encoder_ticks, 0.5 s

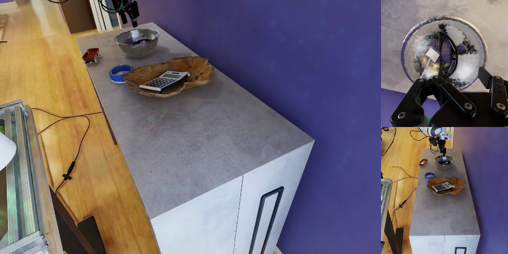R joints 55 49 -14 -81 12 136 24, 544 525 125, 9 7 -99, -25 97 4, 69. Camera 206 -532 432, 38 67 -64, 84 -53 -6
2673,2601,1888,1123,2184,3591,2316,69

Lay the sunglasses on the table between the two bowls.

2683,2606,1872,1136,2163,3564,2323,68
